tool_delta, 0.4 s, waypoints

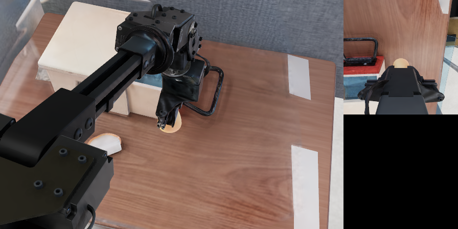R -1 500 322, -2 100 -5, -29 -6 -96, 23. Camera 612, 0 85 53, 100 0 0

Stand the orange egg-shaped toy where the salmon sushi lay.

R563557535505500500477
